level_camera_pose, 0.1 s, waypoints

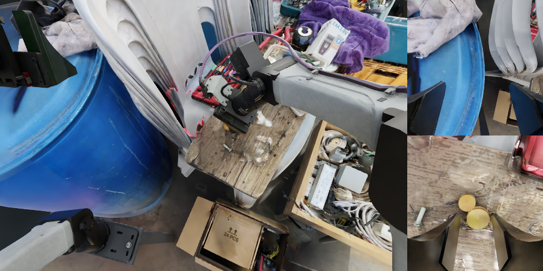R 36 539 304, -47 87 17, 36 2 93, 43. L -313 254 282, 16 57 80, 98 0 -19, 87. Camera 558, -9 89 44, 99 10 0
R509635326453587517536502593043 L422563321516557580598500481087

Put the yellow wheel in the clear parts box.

R509635326453586517537501593000
